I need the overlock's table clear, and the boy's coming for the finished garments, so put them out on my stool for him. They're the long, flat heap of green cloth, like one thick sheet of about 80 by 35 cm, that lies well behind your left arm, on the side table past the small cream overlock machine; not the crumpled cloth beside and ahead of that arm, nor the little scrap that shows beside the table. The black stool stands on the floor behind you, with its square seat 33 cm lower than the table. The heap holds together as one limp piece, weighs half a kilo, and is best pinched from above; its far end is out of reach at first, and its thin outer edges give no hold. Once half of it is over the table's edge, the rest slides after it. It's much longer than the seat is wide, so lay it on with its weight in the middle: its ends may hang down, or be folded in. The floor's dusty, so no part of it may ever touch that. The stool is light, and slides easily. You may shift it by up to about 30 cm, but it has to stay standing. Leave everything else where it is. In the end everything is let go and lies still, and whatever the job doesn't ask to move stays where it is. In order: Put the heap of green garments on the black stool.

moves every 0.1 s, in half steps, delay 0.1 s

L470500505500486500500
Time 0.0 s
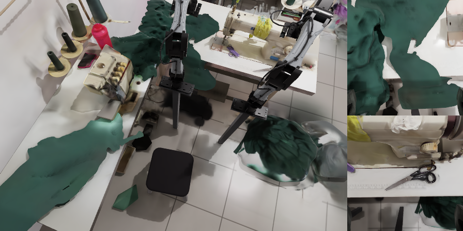C568 R648688436519588544594497466098 L518690479515590542593502463098

L439500511500472500500
L436498509500470498500
L432498507501468498500
L423498506501464498500
L434498506501466498500
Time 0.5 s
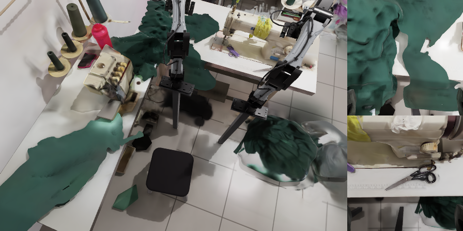C568 R648688436519588544594497466098 L506690480507590544598502480098

L431496503501466498495
L424496502501462498495
L430496501503466497500
L430494499504464499500
L421492497506462499500
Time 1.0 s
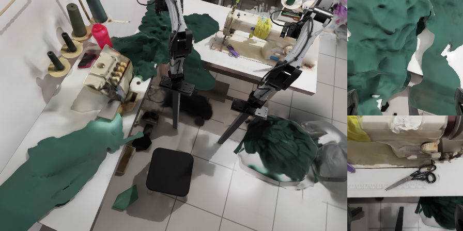C568 R648688436519588544594497466098 L492691480498590544600501502094

L429492497506464499500
L426492493506464501500
L421492489506462501500
L429492489504466501500
L428492485504464501494
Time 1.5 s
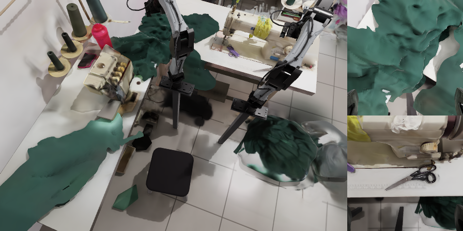C568 R648688436519588544594497466098 L479690477489589544597501523094

L421492480504462501494
L425488481507464502500
L424486477507464502500
L423484473509462504500
L428484474507464504500
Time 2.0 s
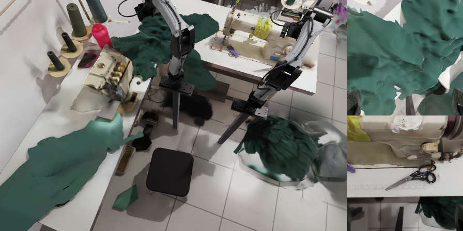C568 R648688436519588544594497466098 L465691472479589541589501545089

L428484468507464504500
L425484463507462504500
L427482464508464506500
L428482460508464506494
L427482454508462506494
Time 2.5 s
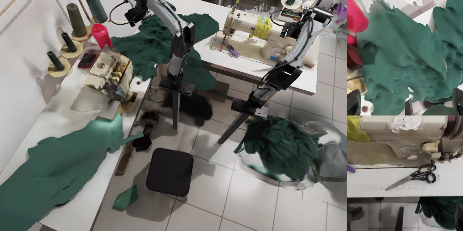C568 R648688436519588544594497466098 L452691465469588536577501564087

L431482455508464506500
L433482453506464507500
L431480447506464507500
L436480448506464509500
L437478443506464509500
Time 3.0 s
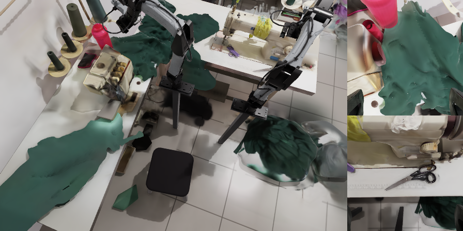C568 R648688436519588544594497466098 L440691454461587529560501580083

L440480439506462509500
L440480439506464509500
L441480436504464509494
L442482432504464509494
L442482430505464511500
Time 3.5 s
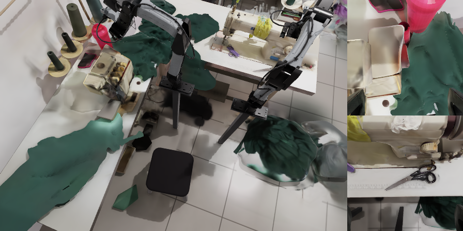C568 R648688436519588544594497466098 L430690442453586520541501591079

L445482427505464511500
L446486425502464510500
L446488421502464510500
L460486446502474508500
L463486443502474508500
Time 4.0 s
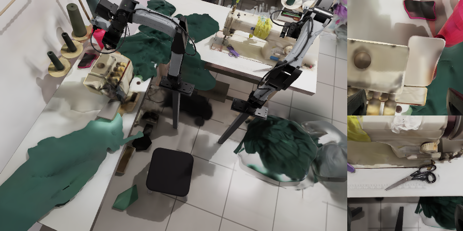C568 R648688436519588544594497466098 L420691428447584509520502598078

L460484436502472510500
L451486419501466512500
L463486441500474510500
L466488438500474508494
L464488430500472510494
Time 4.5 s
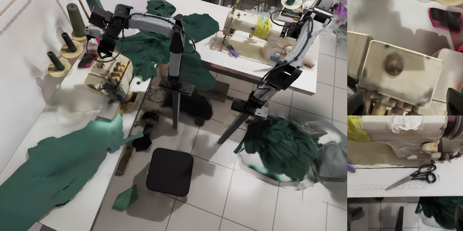C568 R648688436519588544594497466098 L413692416444583500503502600075

L456488414500466510500
L468488436500474508500
L470490435500474510500
L470488427499474513500
L467494409499468511500
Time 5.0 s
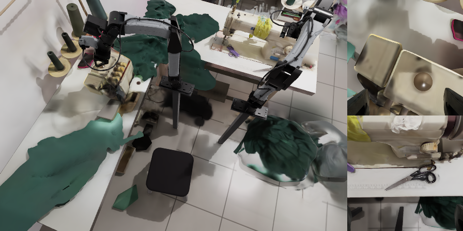C568 R648688436519588544594497466098 L408693404442581491488502599073

L477500432499476504500
L477502433499476504500
L476494426498474509500
L471492408499470511500
L478492429498476509500
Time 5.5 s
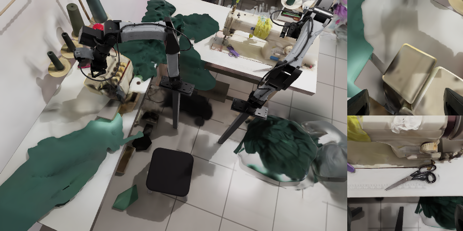C568 R648688436519588544594497466098 L404696390444581482473503596073

L479494431498476509495
L479494425499474511495
L477500407497470511500
L482498428498476509500
L483502432498476507500
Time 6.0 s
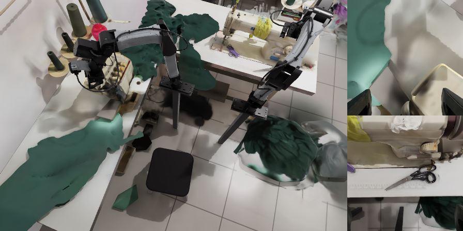C568 R648688436519588544594497466098 L400699376445579473459503591068

L480504427498474509500
L478508409496470509500
L484504428498476507500
L485504430498476507494
L481502424497476511494
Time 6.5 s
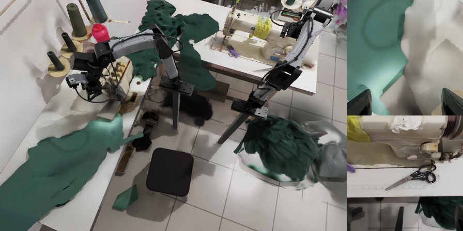C568 R648688436519588544594497466098 L398705364449579465448504585067

L478510409497470511500
L487508429498476507500
L485512432498476507500
L482510426496476509500
L480516412494472510500
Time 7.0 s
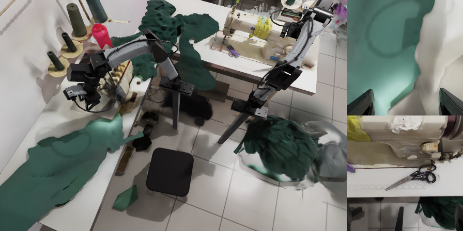C568 R648688436519588544594497466098 L394710352453578458437503578063

L489514429496476507500
L490518433498478507500
L484518428496476509500
L481526416496474509500
L490522433497478505500
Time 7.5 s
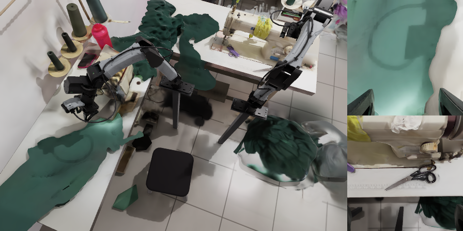C568 R648688436519588544594497466098 L391718339457576452428503570063

L489526437495478505494
L484526434494478508494
L482532428494476510500
L491530438498478507500
L493526446497480505500
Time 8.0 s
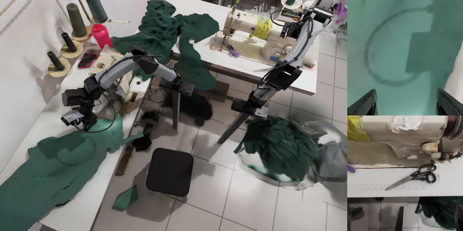C568 R648688436519588544594497466098 L389728329462576447421504562058

L489514453496484507500
L485510456494484508500
L490514461496486507500
L493512463496486507500
L496506466496488507500
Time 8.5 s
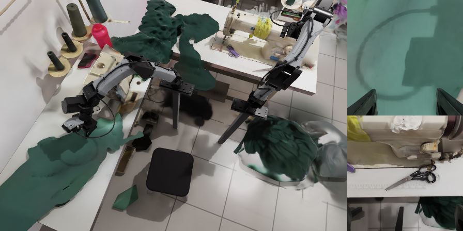C568 R648688436519588544594497466098 L387734324465575444418504557058

L496504468495488505500
L494502468495488505500
L492502469495490505500
L494502468496490507500
L495498472496490507500
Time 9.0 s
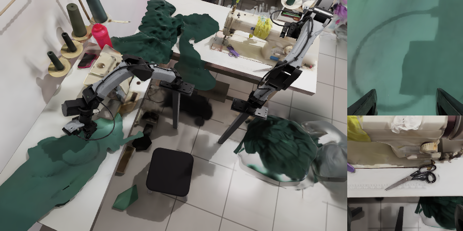C568 R648688436519588544594497466098 L386738322466575443416504554058

L498494474497490505500
L499492478497492505500
L499490480497492505500
L502492481497492505500
L502492481497492505500
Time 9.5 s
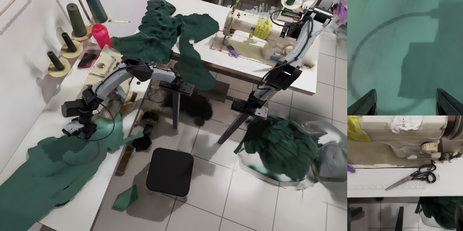C568 R648688436519588544594497466098 L385738321467575442415503553058

L502492483497494503500
L501494487
L499496494
hold
hold
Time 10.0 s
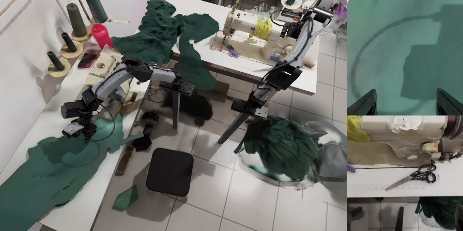C568 R648688436519588544594497466098 L386737319468573440414503550058

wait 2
L489520480
L478542462
L483546463
L488554466503504497500
L484542469502506500500
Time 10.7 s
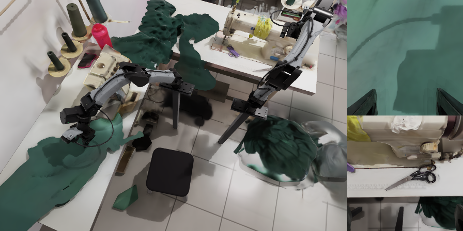C568 R648688436519588544594497466098 L383743313468573439413502549058

L479534472502508500500
L484536485502508500500
L491536496503508497500
L494534501503508497500
L495528503503508497500
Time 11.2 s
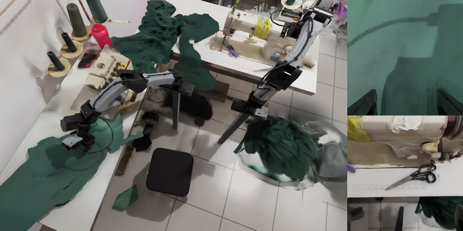C568 R648688436519588544594497466098 L380751308468572439412502548058

L497526505504508499500
L498526507503508497500
L500530508503508497500
L504540509505506495500
L507546513506506492500
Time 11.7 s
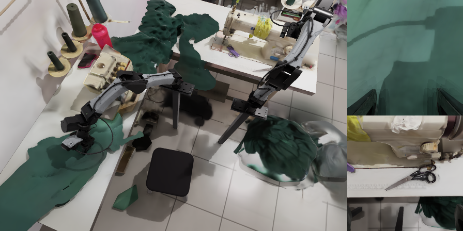C568 R648688436519588544594497466098 L379751307466570438413501549058

L508546515508506492500
L507540513506506492500
L507534513506506492500
L507534513506506492500
L507534513506506492460
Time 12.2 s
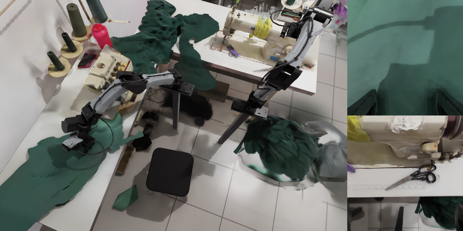C568 R648688436519588544594497466098 L379752307466570438413501549058

L507534513506506492460
L508532515507506494464
L502528518507508494482
L499524521507508494491
L499524521507508494491
